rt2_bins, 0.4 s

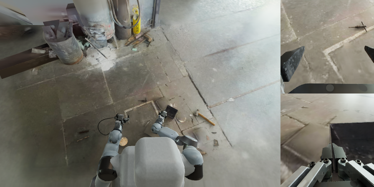R 499 -237 65, 76 -45 -46, -50 -86 1, 4. L 409 216 221, 78 -11 -61, -14 -99 1, 101. Camera 60 58 1499, 41 -1 -91, -1 -100 0

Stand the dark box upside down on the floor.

0 126 144 152 129 128 172 255 128 128 128 128 128 128 0
